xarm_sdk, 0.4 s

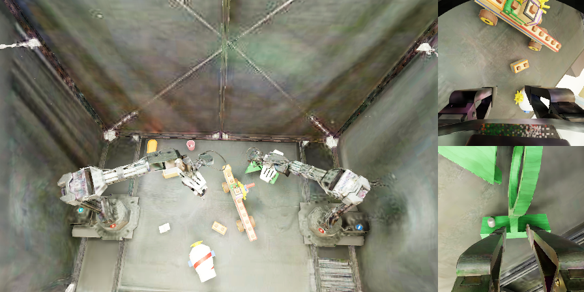R 230 -257 60, 12 -22 -97, 85 -49 21, 21. L 68 85 218, -29 -33 -90, -63 -64 44, 43. Camera -219 11 1244, 44 0 -90, 3 -100 2
right.set_servo_cartesian([229.9, -257.3, 59.6, 167.6, 7.5, 58.6])
right.set_gripper_position(349)
left.set_servo_cartesian([68.2, 85.5, 217.9, 153.9, -1.3, -43.6])
left.set_gripper_position(704)

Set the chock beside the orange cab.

right.set_servo_cartesian([229.6, -248.8, 77.6, 167.4, 6.2, 59.3])
right.set_gripper_position(363)
left.set_servo_cartesian([33.1, 110.6, 165.8, 161.0, 7.2, -51.0])
left.set_gripper_position(724)
